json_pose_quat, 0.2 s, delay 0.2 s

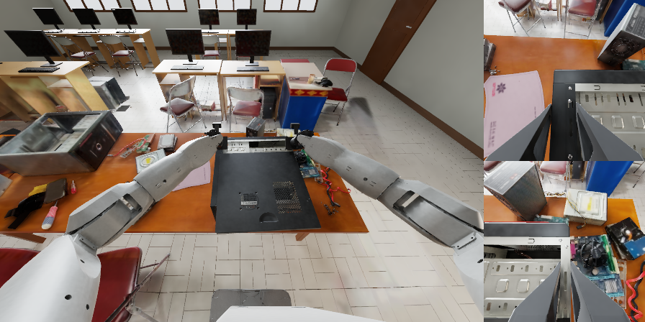R 804 -208 177, 64 3 -77, 4 -100 -1, 15. L 792 189 186, 65 3 -76, 5 -100 1, 39. Base. Head 0 50. Camera 158 62 784, 65 0 -76, 1 -100 0
{"right": {"position": [0.804, -0.208, 0.177], "rotation": [0.013, -0.940, -0.016, -0.341], "gripper": 0.015}, "left": {"position": [0.792, 0.189, 0.186], "rotation": [0.005, -0.939, -0.024, -0.344], "gripper": 0.039}, "base": [0.000, 0.000, 0.000], "head": [0.000, 0.866]}

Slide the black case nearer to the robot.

{"right": {"position": [0.784, -0.208, 0.177], "rotation": [0.001, -0.941, -0.016, -0.339], "gripper": 0.000}, "left": {"position": [0.773, 0.189, 0.186], "rotation": [0.006, -0.940, -0.022, -0.340], "gripper": 0.000}, "base": [0.000, 0.000, -0.001]}
